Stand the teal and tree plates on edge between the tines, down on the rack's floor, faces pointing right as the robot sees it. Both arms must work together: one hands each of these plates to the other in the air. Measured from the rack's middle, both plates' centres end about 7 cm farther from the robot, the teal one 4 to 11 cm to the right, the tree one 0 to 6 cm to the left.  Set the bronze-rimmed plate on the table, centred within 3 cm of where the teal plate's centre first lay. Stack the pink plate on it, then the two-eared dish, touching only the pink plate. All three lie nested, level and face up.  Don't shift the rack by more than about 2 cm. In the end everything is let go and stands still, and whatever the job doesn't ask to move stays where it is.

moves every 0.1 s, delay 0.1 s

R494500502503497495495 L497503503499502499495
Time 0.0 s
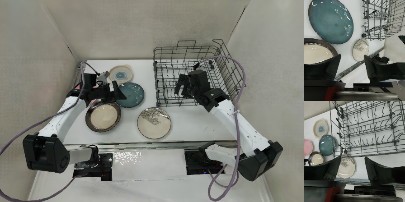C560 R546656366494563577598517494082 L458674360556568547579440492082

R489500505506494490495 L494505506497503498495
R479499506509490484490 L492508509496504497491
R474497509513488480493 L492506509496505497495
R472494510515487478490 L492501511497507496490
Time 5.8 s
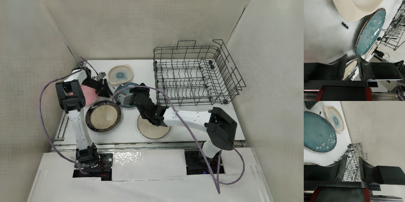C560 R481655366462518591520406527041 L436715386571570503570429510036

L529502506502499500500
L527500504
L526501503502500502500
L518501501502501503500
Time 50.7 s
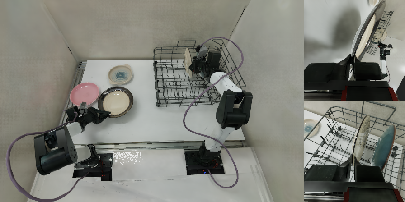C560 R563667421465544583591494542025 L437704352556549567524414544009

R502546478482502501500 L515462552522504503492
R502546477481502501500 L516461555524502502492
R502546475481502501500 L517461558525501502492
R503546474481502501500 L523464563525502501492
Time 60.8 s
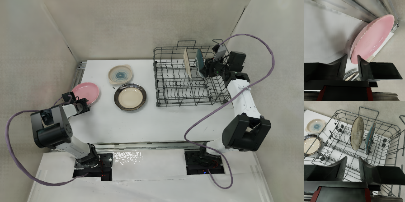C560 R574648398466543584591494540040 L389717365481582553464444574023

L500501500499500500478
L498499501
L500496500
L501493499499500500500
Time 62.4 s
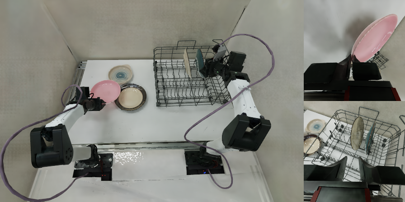C560 R574648398466543584591494540040 L425702360506586551499449586006

L531478511509510500496
L541481510508513500496
L532480512509509500496
L530485513508509499496
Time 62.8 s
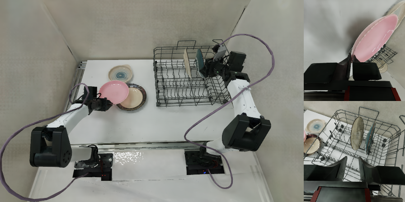C560 R574648398466543584591494540040 L437702359514586550511449585006

L528490513507508499496
L530492513507509500496
L528491514508508499496
L521487518510506499496
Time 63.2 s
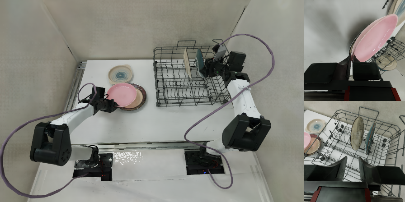C560 R574648398466543584591494540040 L446705356518588545521452585006

L516486520510504499496
L514486520510503499496
L513486520510503498496
L512486520510502498496
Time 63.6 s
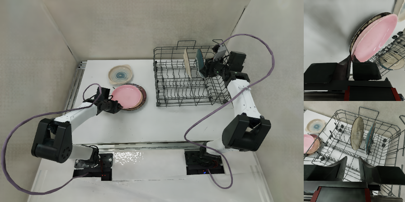C560 R574648398466543584591494540040 L450707356520588543526453585006

L511486521510502498496
L511486520510502498496
L511486520510502498496
L510484520510501498496
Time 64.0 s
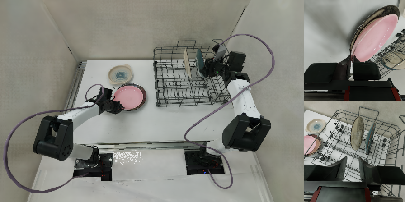C560 R574648398466543584591494540040 L453709356521588541528454584006

L508483520510501498496
L505482521510500497496
L504481521511499497496
L504481521511499497496
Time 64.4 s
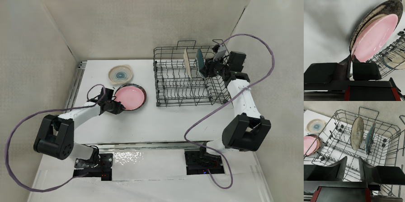C560 R574648398466543584591494540040 L454709356522588541530454584006

L503481521510499497496
L503483519509499498496
L502485515508499498496
L501491509505499499496
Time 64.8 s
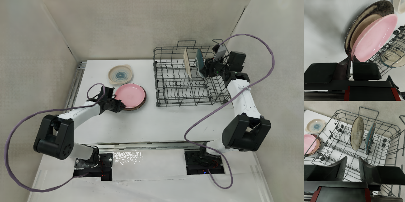C560 R574648398466543584591494540040 L455705360523585547529448580006

L499496503
L498498500
L498498500
L499498499
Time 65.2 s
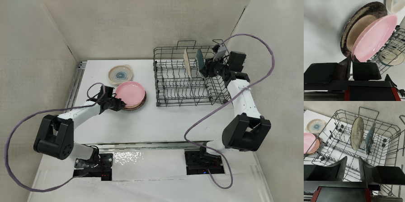C560 R574648398466543584591494540040 L455705362523584549529446579006

hold
hold
hold
L499502498
L499502498
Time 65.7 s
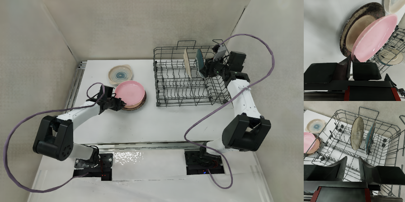C560 R574648398466543584591494540040 L455704362523584550529445579006

L499502498
L500502498
L500502498
L500502499
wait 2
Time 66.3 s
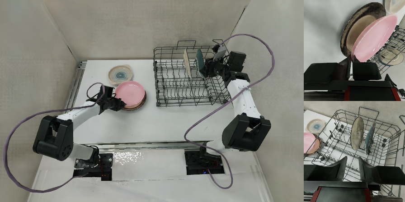C560 R574648398466543584591494540040 L455704362523584549529446579006

L500511502501500499496
L500522505502501497496
L499531503501501498496
L498540498
L500529495498501499496
L502515496
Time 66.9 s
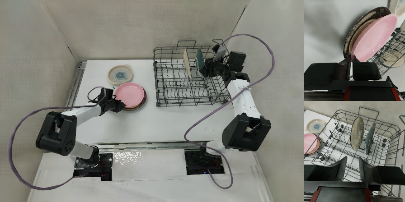C560 R574648398466543584591494540040 L454712361523584549527446580006

L503505500
L502504500
L501509496498502499496
L501512493497502500496
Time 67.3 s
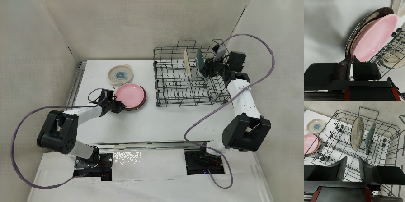C560 R574648398466543584591494540040 L454712362523583550527445579006

L500511493496501500514
L500510493495501501510
L497506487494501501508
L494501481492501502500
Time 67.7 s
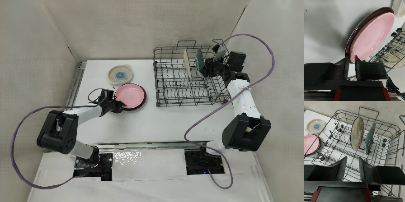C560 R574648398466543584591494540040 L454712362523584550527445579015

L488490479489499503500
L482481478486496504500
L481481496486494504507
L483488511486493504507
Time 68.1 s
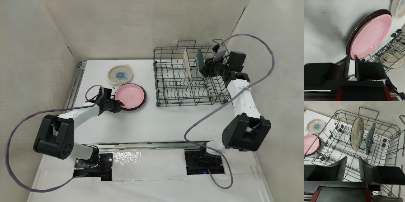C560 R574648398466543584591494540040 L451704361521586547525449582016

L484498521485491505505
L486510515485492505500
L486514515485492504500
L485513518487492503500
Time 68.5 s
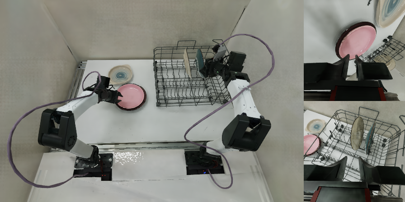C560 R574648398466543584591494540040 L448699370516589543521454586021

L485510529488491503500
L488511524489492503500
L488514523488492503505
L488517522487491503505
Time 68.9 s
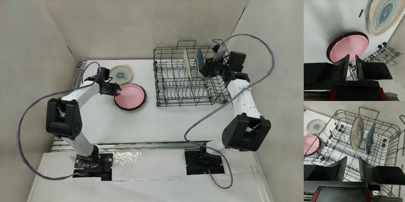C560 R574648398466543584591494540040 L445698382512590541515457589022

L486518529487490502500
L487519522488491502500
L488523520488491502500
L489525519487491502500
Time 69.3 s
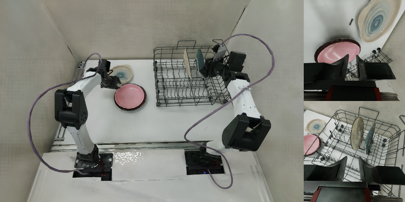C560 R574648398466543584591494540040 L443698393509592538507461592026

L490525522488491502500
L489527519488491502500
L489526507488493502500
L491526502489494502500
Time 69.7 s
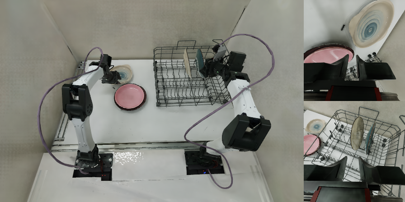C560 R574648398466543584591494540040 L441700403507593536501464593026

L492525500490494502500
L493526500491495502500
L493526500491495502500
L494526498491496502500
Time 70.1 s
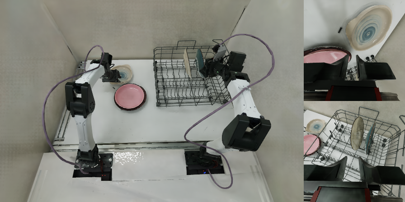C560 R574648398466543584591494540040 L441702406506594534497466594026

L493524498492496502500
L493524498492496502500
L493524498492496502500
L493523497492497502500
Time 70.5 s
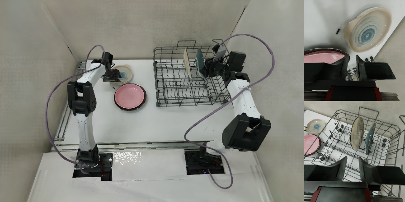C560 R574648398466543584591494540040 L441703409505594534495466594026

L494523493492497502500
L494522490492498502500
L494520490492498502500
L494520490492498502500
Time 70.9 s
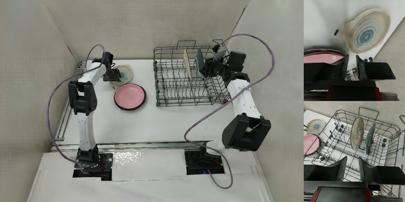C560 R574648398466543584591494540040 L441704409505594534494466594026

L494520490492498502500
L495519491493499502500
L496513493495499501500
L498505496
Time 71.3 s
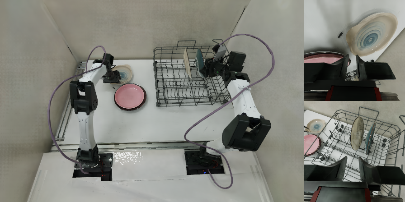C560 R574648398466543584591494540040 L439709407503596528493473596026

hold
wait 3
L499507500
L498514500
L497516500
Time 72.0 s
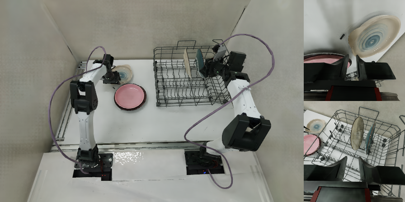C560 R574648398466543584591494540040 L439710406503596527493473596026

L498518503
L499516506
L501516507
L501517506
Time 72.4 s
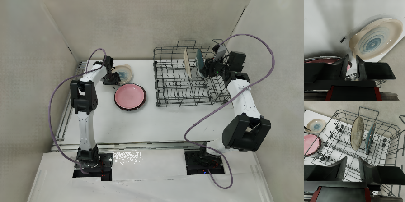C560 R574648398466543584591494540040 L438713407502596527492473596026

L501516506
L501514506
L501513506
L501510506
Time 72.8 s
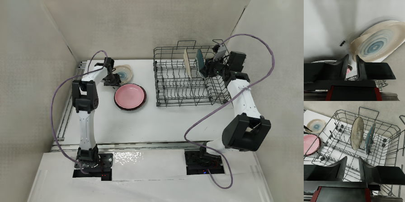C560 R574648398466543584591494540040 L438717407502597526492474596026

L501507506
L501505505
L501504504
L501503504
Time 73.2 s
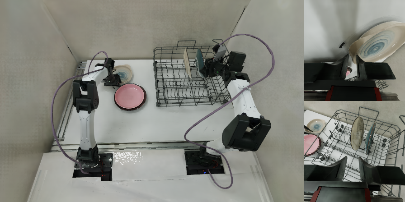C560 R574648398466543584591494540040 L438718408502597526492474596026

L501503504
L501502503
L500502502
L500500501
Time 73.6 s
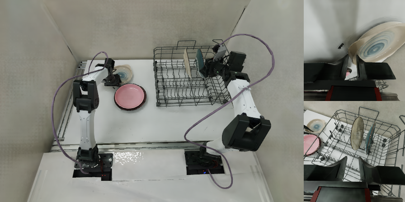C560 R574648398466543584591494540040 L438719409502596527492473596026

hold
hold
hold
hold
L501500499500501500475
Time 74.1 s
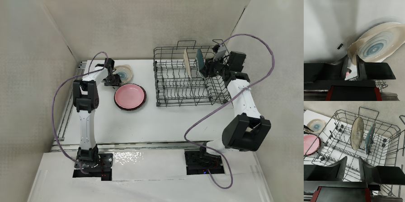C560 R574648398466543584591493540040 L438718409502596528492473596026

L501500499500501500475
L501500499500501500484
L501501497499501500490
L501501497499501500490
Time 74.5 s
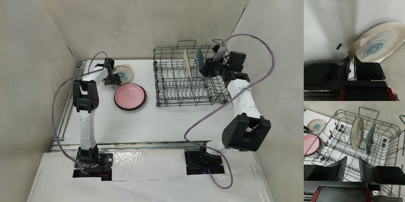C560 R574648398466543584591493540040 L438718410503596529493472596011

L501501497499501500490
L501487493497501500490
L501474489495500500490
L501463490496500500490
L501455493
L501464498
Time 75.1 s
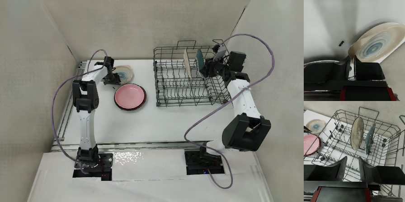C560 R574648398466543584591493540040 L438714407502597523493477597011

L501471505503500500491
L502477510506499499491
L502480513508499499491
L502480513508499499491
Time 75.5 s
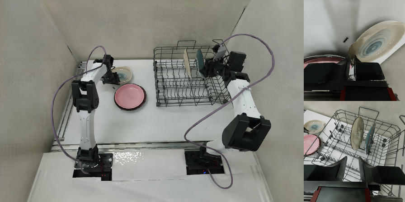C560 R574648398466543584591493540040 L437712404502598519494481598010

L502480513508499499491
L502480513508499499491
L501480513508499499491
L499466508508505499491
L497451502508511498491
L503439488510519497491
L508428475513524497491
L513433465513524496491
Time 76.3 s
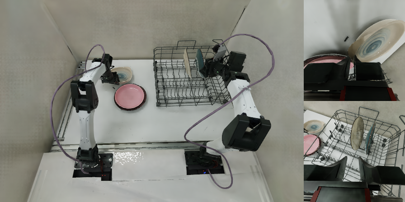C560 R574648398466543584591493540040 L437706402505598520506480598010

L517446460512523496491
L518464464510521496491
L520484464507520497491
L522494463505520497491
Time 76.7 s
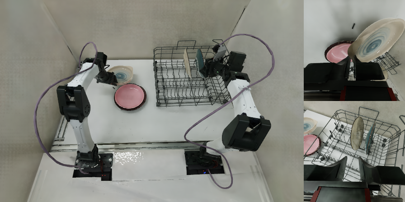C560 R574648398466543584591493540040 L438695388510597524524475594010

L524495462505520497491
L521489476507515496491
L520489479508514496491
L519492482508513496491
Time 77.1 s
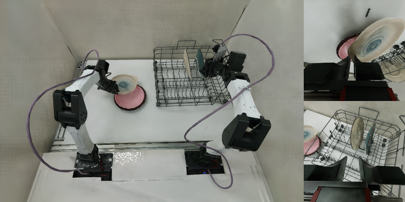C560 R574648398466543584591493540040 L442697376513597519538478590010

L518497479507513496491
L517499478505513496491
L516496485505511496491
L514495491506509496491
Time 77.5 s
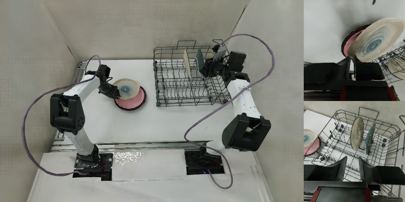C560 R574648398466543584591493540040 L444700368514597517547478586010

L513495494506508496491
L513495495505507495491
L513496495504506495491
L512496495504505495491
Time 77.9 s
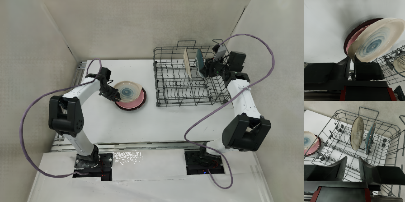C560 R574648398466543584591493540040 L445701366515597518551477583010

L512497493503505496491
L512497492503505496491
L512497493502505496491
L511495496503504496491
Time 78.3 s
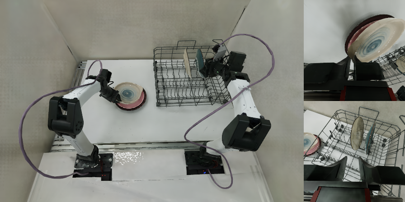C560 R574648398466543584591493540040 L446703364515597517553478581010

L511492499503503496491
L510491501504502495491
L510491502504502495491
L510491502504502495491
L510491502504502495491
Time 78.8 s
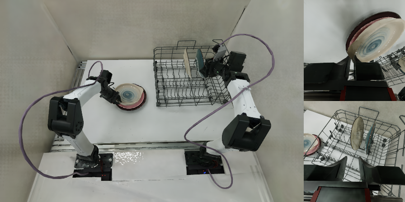C560 R574648398466543584591493540040 L446703364515597517554477581010

L509491501503502496491
L508494501502502497491
L505497501
hold
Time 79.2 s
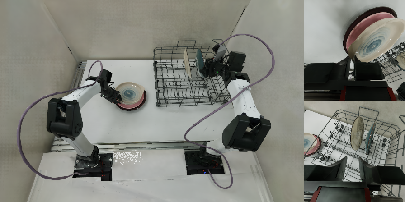C560 R574648398466543584591493540040 L449701364519596520555473579010

hold
hold
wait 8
L499504504505500496491
L499507508510501493491
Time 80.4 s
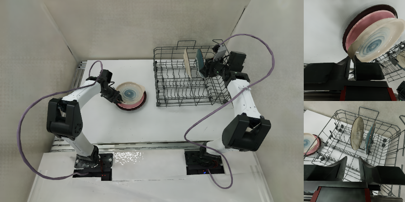C560 R574648398466543584591493540040 L449701364519596520555473579010

L498518504509500493491
L497524497505500495491
L499513497503500497491
L501502499503500498491
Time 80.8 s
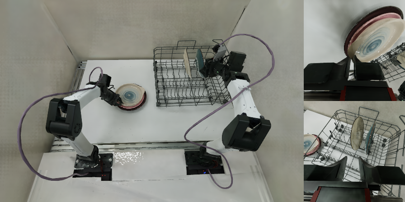C560 R574648398466543584591493540040 L448709363523595523554468578010

L501497501503500498491
L501497499
L498503494499500499491
L496508489496500501491
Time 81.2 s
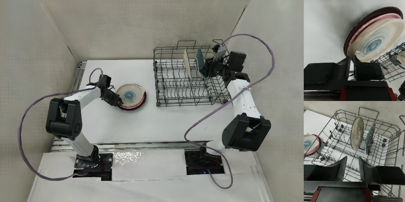C560 R574648398466543584591493540040 L449708364523594524554467577010

L495510486494499502514
L494511483492499503509
L492504481492499503508
L488499476491499504500
L483486469491499504500
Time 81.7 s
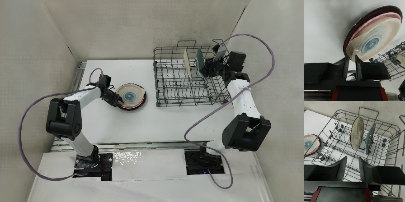C560 R574648398466543584591493540040 L449708364524594524554466577019

L478473462491499504500
L471464456494499502508
L466461451496499501508
L468469453497500500510
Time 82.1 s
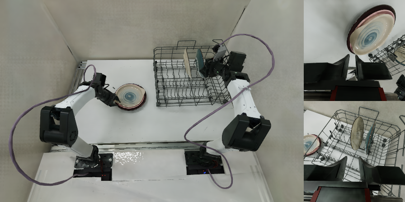C560 R574648398466543584591493540040 L443695359525593529553463576026

L473479456496501500500
L484499463492502501500
L492513469488502502500
L496519474487501502500
